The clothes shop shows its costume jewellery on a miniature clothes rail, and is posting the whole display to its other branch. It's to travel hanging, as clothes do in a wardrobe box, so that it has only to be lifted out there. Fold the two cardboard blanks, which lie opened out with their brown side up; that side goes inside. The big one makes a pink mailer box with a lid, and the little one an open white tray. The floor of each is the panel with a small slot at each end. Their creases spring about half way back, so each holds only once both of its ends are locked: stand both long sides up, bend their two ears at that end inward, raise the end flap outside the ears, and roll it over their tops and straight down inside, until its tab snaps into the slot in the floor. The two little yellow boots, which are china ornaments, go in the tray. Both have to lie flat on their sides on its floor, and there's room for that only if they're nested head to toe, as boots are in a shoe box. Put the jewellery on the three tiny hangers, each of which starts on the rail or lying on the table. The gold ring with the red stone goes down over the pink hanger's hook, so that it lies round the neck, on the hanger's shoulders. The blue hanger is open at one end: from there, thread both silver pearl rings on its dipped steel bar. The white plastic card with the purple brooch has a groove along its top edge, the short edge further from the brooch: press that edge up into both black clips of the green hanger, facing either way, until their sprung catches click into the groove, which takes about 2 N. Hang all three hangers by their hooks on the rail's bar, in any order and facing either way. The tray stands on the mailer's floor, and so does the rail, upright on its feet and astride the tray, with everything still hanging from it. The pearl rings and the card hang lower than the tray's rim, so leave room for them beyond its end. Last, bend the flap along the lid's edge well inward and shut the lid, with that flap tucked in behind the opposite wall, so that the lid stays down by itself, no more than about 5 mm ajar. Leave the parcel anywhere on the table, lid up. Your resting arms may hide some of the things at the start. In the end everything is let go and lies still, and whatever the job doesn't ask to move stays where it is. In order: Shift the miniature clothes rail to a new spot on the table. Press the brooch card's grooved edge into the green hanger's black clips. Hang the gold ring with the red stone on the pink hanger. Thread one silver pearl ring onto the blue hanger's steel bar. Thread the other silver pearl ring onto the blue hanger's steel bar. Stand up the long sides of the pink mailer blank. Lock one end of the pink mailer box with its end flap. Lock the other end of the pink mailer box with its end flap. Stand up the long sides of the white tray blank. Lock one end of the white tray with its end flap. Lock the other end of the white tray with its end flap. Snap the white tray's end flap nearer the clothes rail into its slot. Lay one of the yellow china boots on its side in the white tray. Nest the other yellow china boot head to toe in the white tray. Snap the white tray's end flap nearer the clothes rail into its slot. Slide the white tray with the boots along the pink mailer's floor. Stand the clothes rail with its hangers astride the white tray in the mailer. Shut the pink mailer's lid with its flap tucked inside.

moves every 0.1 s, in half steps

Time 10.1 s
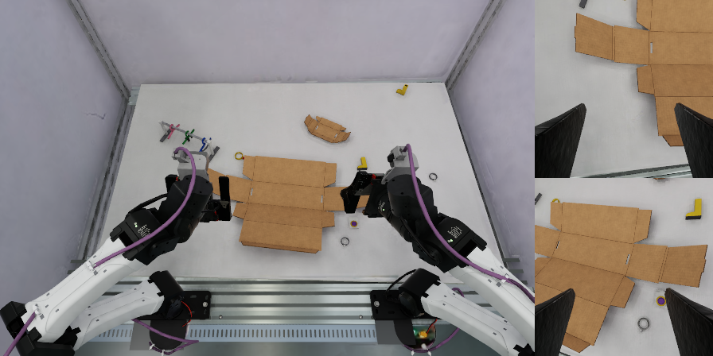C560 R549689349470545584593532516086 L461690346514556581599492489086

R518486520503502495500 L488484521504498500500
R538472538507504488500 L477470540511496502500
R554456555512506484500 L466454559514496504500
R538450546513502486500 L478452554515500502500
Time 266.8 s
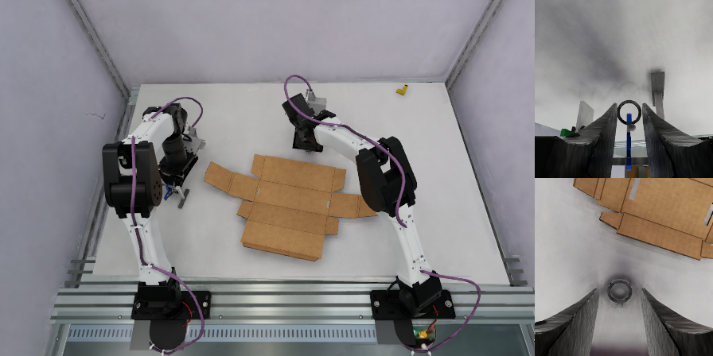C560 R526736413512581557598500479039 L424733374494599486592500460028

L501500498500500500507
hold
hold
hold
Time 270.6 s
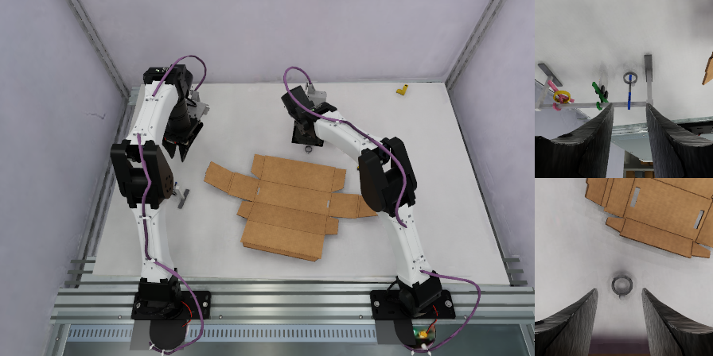C560 R527730413512582555598499480044 L433711388491599495592507461030

R631420438481496496515 L636474538543492525500
R652402431481496496509 L648476556560488524500
R649404420482492499515 L644480570573480517506
R634420405479488500509 L637482578582474511506
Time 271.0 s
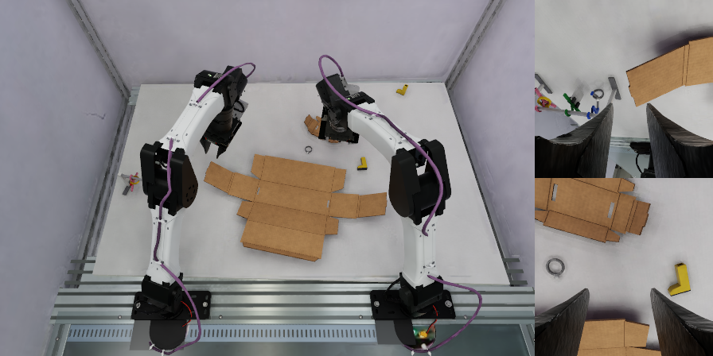C560 R549718406515586549597496477061 L458710392479597515589525462033

R624442387475486499516 L637486578585472501507
R617452379472484500510 L642488574587472493500
R610458367473484503516 L650486572588472484500
R605458360474484505510 L655478572590472474500
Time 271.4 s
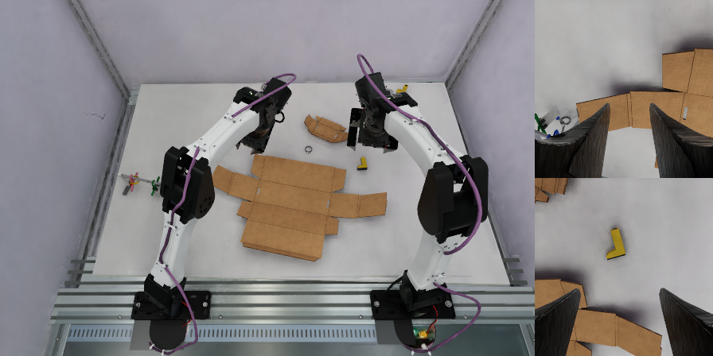C560 R568710391514590540598493480078 L481713398477587543591535478038

R593464348474484508509 L656476570589470466500
R585470343474484508500 L654484565588470461500
R571482335475484511500 L647492558578472458500
R560490329474484513500 L644504552570474455500
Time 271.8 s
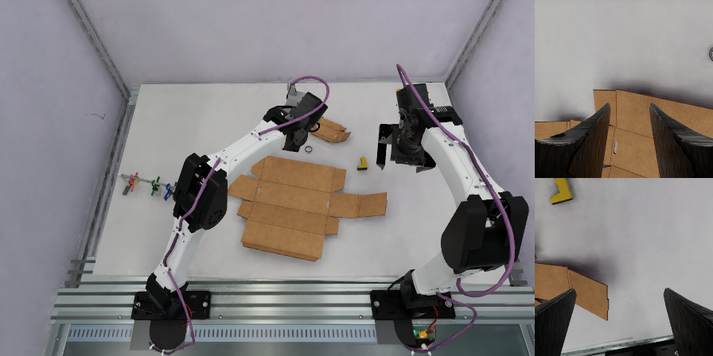C560 R583705370511594533598494483083 L504712402484571569597525496038

R549498325475484515500 L635516546562476453500
R539502322476484518500 L626522541558478453500
R518506369482484515500 L591538535547482463500
R501508415486486513500 L562548532538484471500
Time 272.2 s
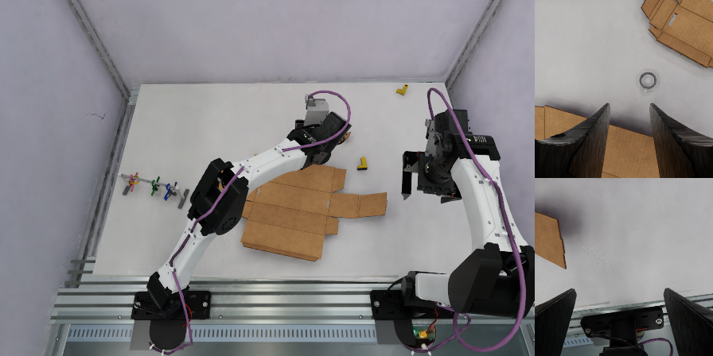C560 R591703349507596527599497485083 L522719405491557581599509505038

R487510460489486510500 L529560529525486480500
R485516478489490510500 L514568527521488484500
R486516480490492508500 L505548524516490488500
R489516480492494507500 L502522520515492490500
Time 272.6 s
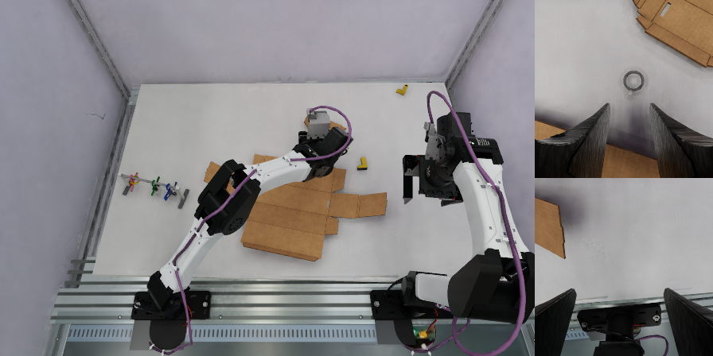C560 R590703347504597525599499489083 L525730406491554583600505507038

R490512482492496507500 L501498519514494492500
R493506489495498504500 L500488516514494492500
R496500495 L496490514513494494500
L495492513512494495500
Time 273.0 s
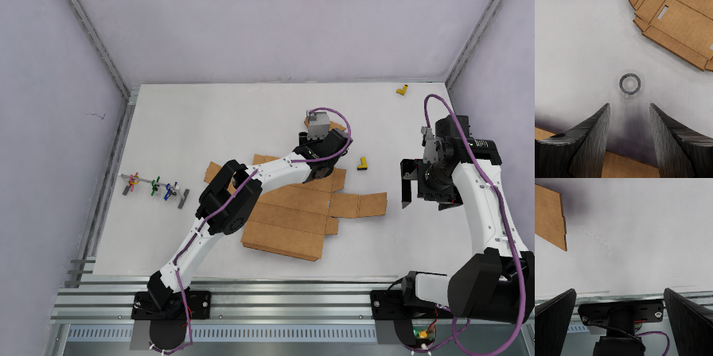C560 R589704345501597522600501491083 L526730406492553585600503508038

L496490511509494496500
L501484510507496495500
L500486507505498496500
L501490505
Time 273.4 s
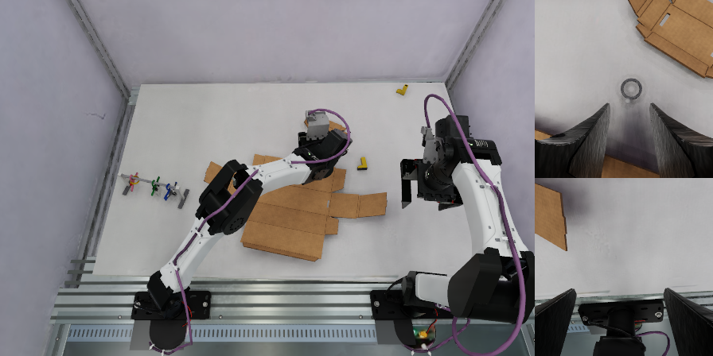C560 R589704345501597522600501491083 L525730407490550586599502510038

L501492503
L500494500
L498496499
L498496499
L498496499
L498496499
L498496499
L498496499
hold
L498496499
hold
L498506511
L497514521
L499512522
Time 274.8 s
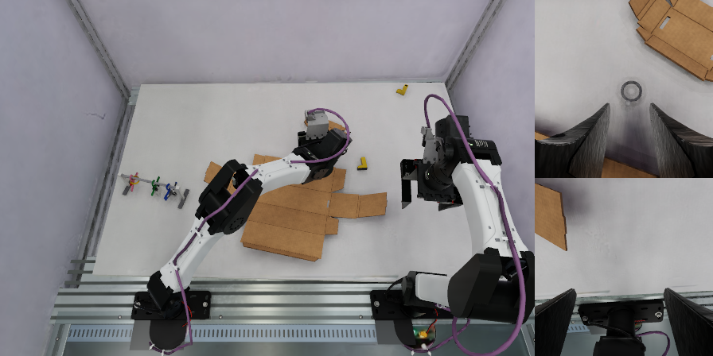C560 R589704345501597522600501491083 L525730408490549586599501511038

L500518528
L506522529
L512526528
L514532524
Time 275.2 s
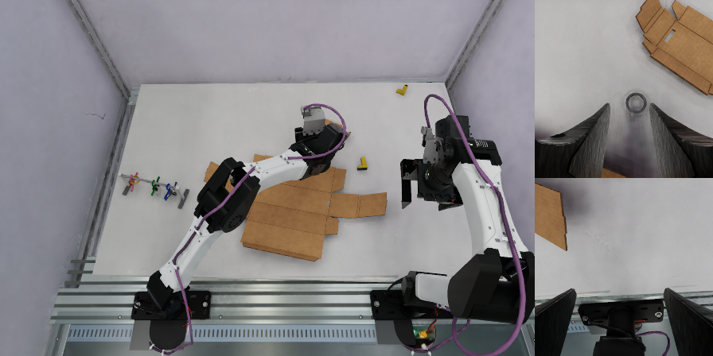C560 R589704345501597522600501491083 L523728411490549587599499512038

L513544521498506503500
L513548517498506503500
L515548518501506503500
L515544518
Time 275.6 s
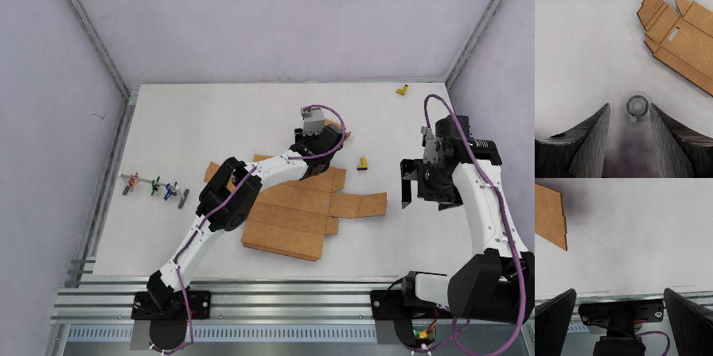C560 R589704345501597522600501491083 L523731412489549586599500512038

L515538518
L513536514
L512534512
L510532511
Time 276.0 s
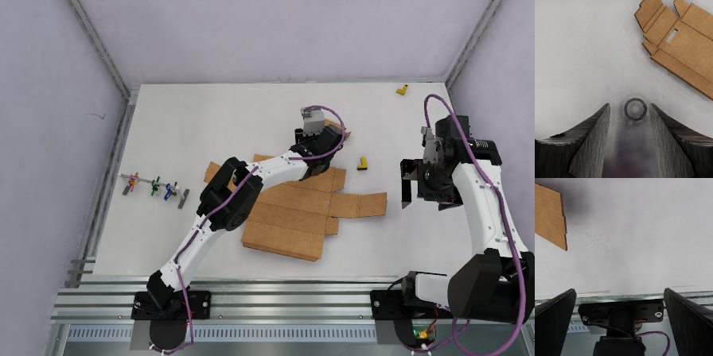C560 R589704345501597522600501491083 L524732413490549587599499512038

L510532511
L510532511
L509530508
L508516507
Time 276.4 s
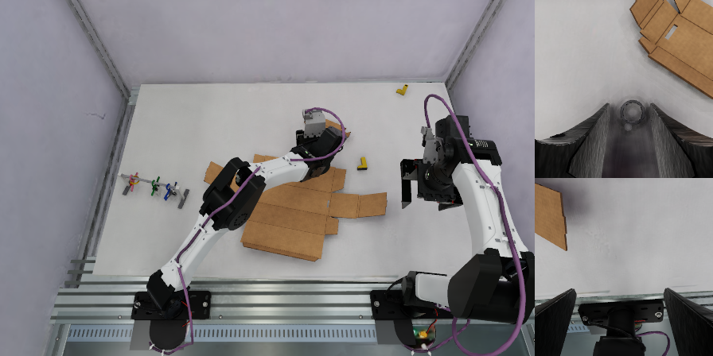C560 R589704345501597522600501491083 L525735414491549587599500511038

L503506502
L501506498
L499506497
L499506497
L499506497
L498506499
L499506497
L499506497
L498504499
L498504496
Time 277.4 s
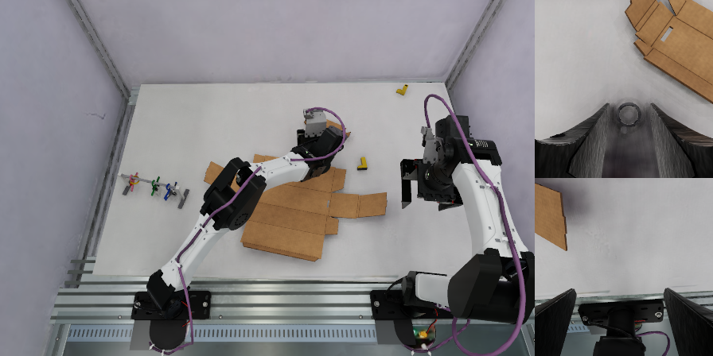C560 R589704345501597522600501491083 L525735415491548587600500510038

L497504498497500501462
L498504496497500501462
L498506496497500501474
L497504498497498501478
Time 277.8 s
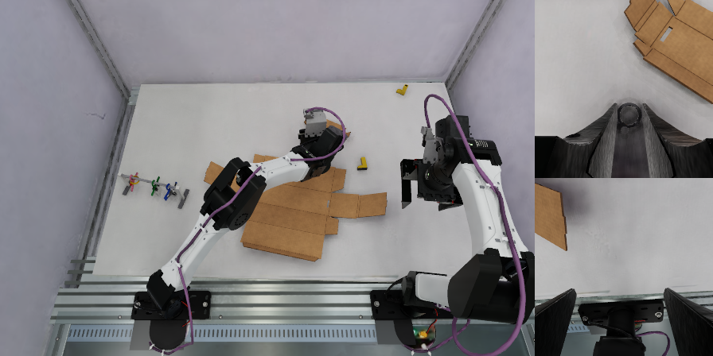C560 R589704345501597522600501491083 L526735415492548587600500510023

L497504498496500502478
L497504498496500502478
L498504496
L498504496
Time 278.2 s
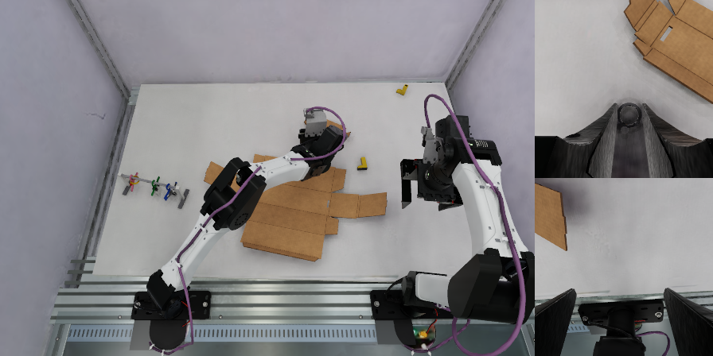C560 R589704345501597522600501491083 L525735415492549587600500509023

L498504496
L497504498
L498504496
L497504498
L497504498
L497504498
L497504498
L497504498
L497504498
L497504498
L497504498
L498486496
L498470496
L498452499
L498436499
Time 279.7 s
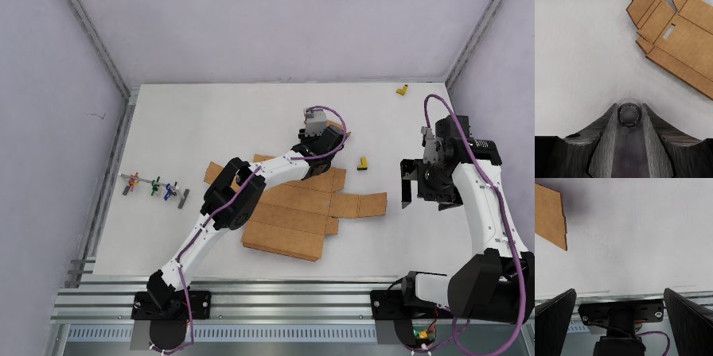C560 R589704345501597522600501491084 L525735414490551586599502510023

L502436501
L502440504507500495490
L506440506508500493490
L508440510510500492490
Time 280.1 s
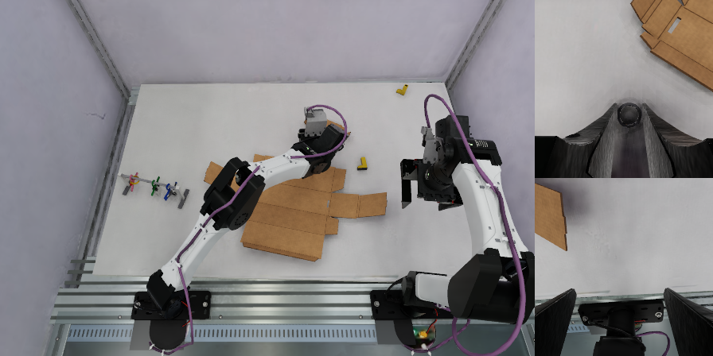C560 R589704345501597522600501491084 L524735413489553584599505510023

L508440510510500492490
L508440510510500492490
L510440511512500491490
L511442513513498489490
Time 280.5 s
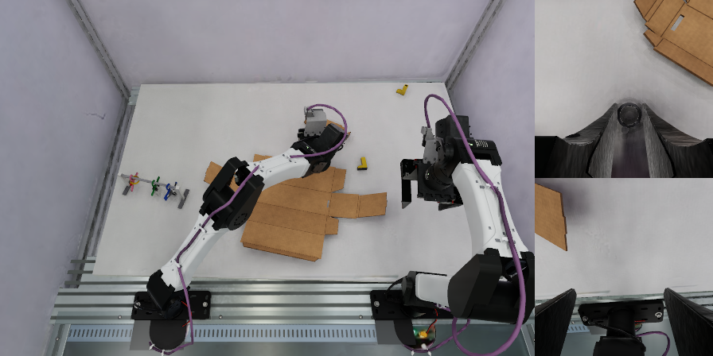C560 R589704345501597522600501491084 L523733412489553584599506509023

L513448514513498489490
L512462512510498492490
L510482511508498493490
L507494508506498497490
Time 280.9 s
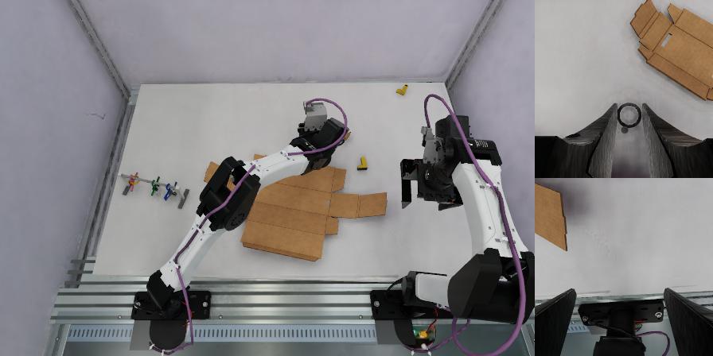C560 R589704345501597522600501491084 L524728414491551586600502510023

L506498506
L502502504
L502504501
L500506500
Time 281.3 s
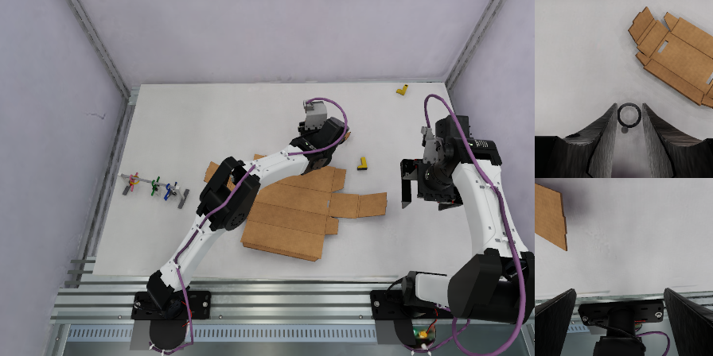C560 R589704345501597522600501491084 L525727414491549587599500511023

L501508498
L501512498
L502512497
L502512497
L500512496
L499514497
L499512497
L499476497
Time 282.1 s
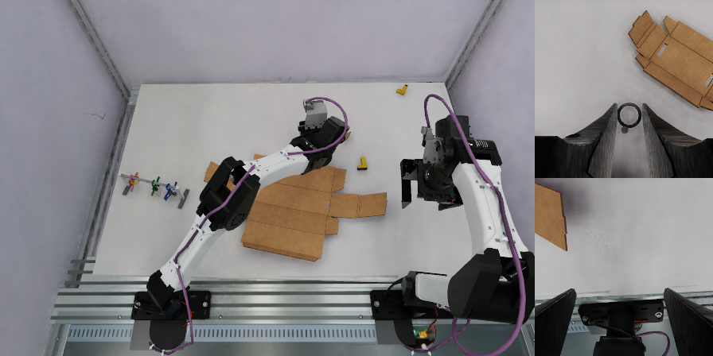C560 R589704345501597522600501491084 L525726415491548587599500511023

L498438496
L474418494490502508490
L446412489482504515490
L395428478466508531490
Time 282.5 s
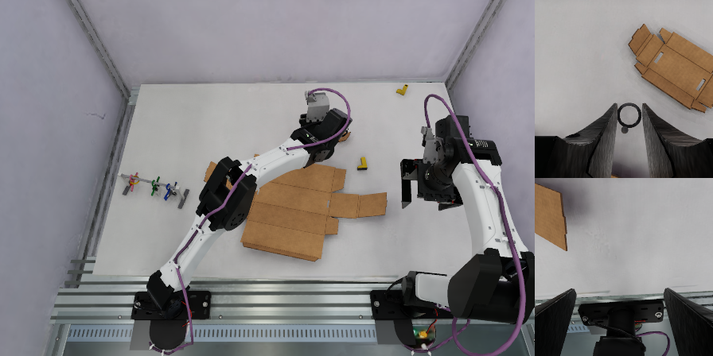C560 R589704345501597522600501491084 L524719415489551586599504510023

L353432474453510540490
L323438470444512541490
L312448464437516540490
L315468448430520536490
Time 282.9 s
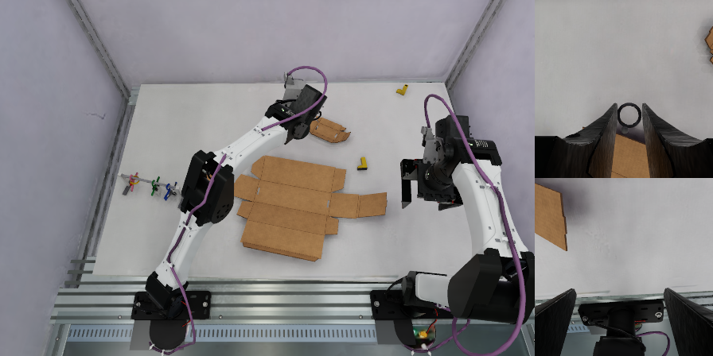C560 R589704345501597522600501491084 L500711415480565573597523506023

L323484434425522533490
L330492422422524526490
L335490418420526518490
L337488410421526509490
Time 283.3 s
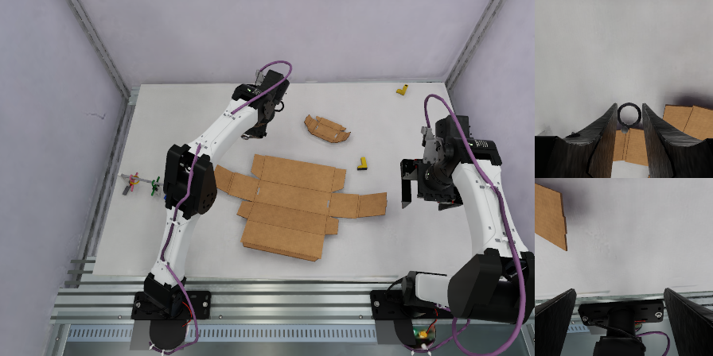C560 R589704345501597522600501491084 L474713409473583549593536490023

L339484406421524500490
L346484399423524492490
L353486395422522487490
L370490394427522478490
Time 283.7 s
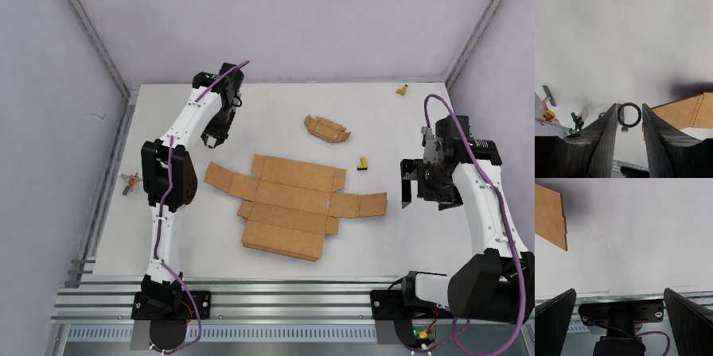C560 R589704345501597522600501491084 L449714401475595520592530474023

L381496394433520472490
L400506398438518468490
L412516400440516465490
L447536413453514473490
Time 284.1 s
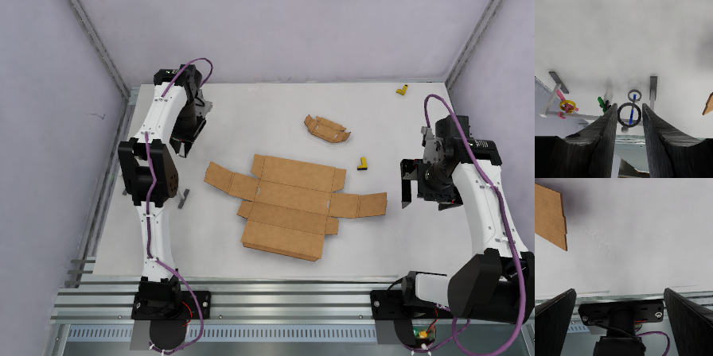C560 R589704345501597522600501491084 L431715394484599501593516466023

L477558429464512479490
L506580443472510484490
L516580468487508486490
L518554485495504488490
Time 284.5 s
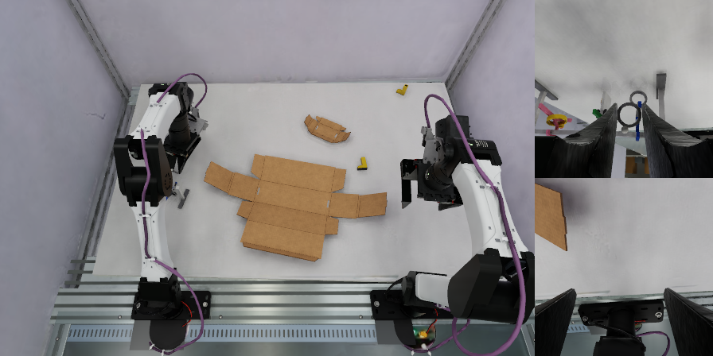C560 R589704345501597522600501491084 L426726386488598487592506461023

L517530487497502489490
L516506488497500489490
L514502480494500490490
L515502474490500489490
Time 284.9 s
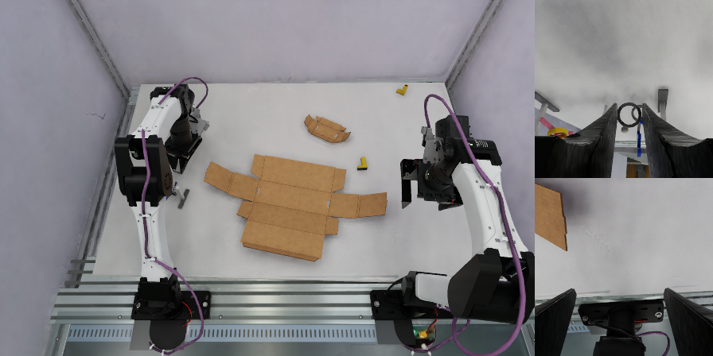C560 R589704345501597522600501491084 L426728388489599490592507461023

L514500471490500489490
L513500473492500490490
L509496477492500493490
L505492484495500497490
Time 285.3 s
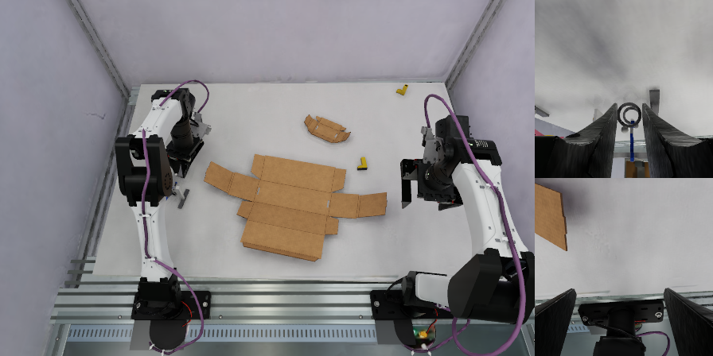C560 R589704345501597522600501491084 L428730385493599487592502461023

L502486492
L500486496
L498488499
L497492501
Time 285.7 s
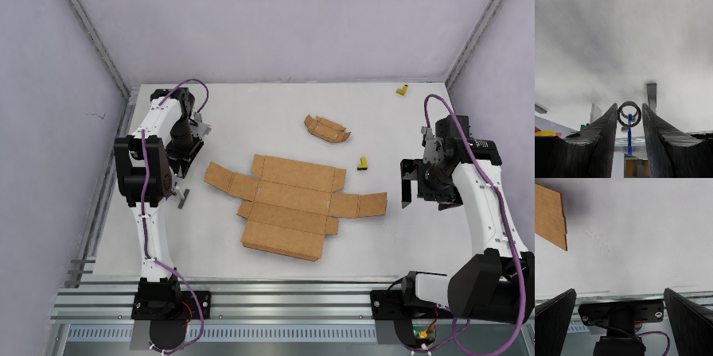C560 R589704345501597522600501491084 L428729384493599486592500461023

L499498502
hold
L498502503
L498502503
L498500503
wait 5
L498502499
L497504494
L495506488
L495508485
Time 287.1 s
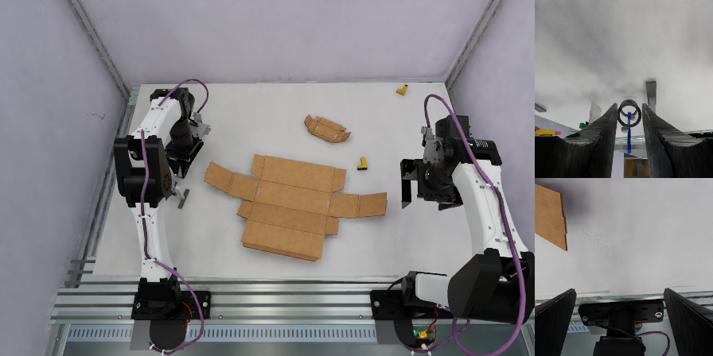C560 R589704345501597522600501491084 L428729383493599485592500461023

L496508486
L499506495
L498506499
L498506499
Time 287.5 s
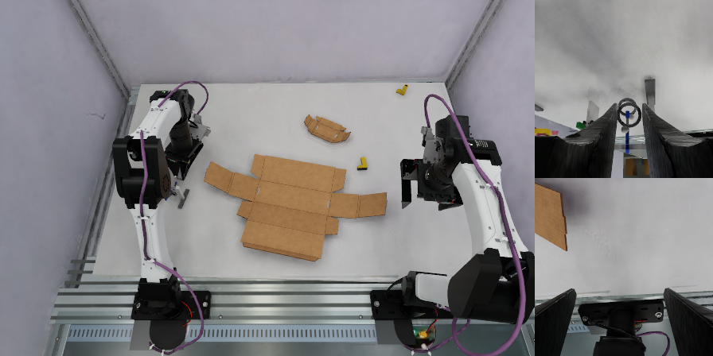C560 R589704345501597522600501491084 L428729382493599485592500461023

L498506499
L499506497
L499504497
hold
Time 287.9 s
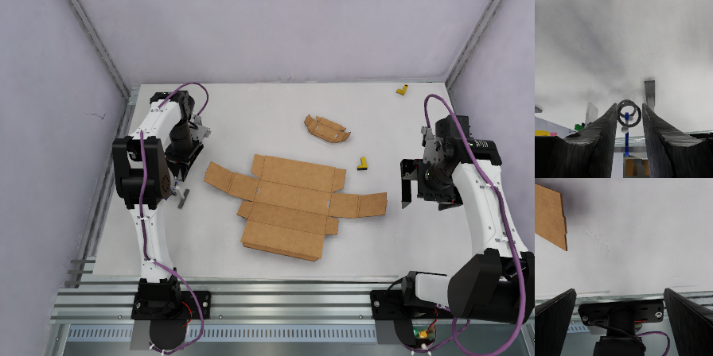C560 R589704345501597522600501491084 L428730382493599485592500461023

hold
hold
hold
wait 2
L496502495500504500490
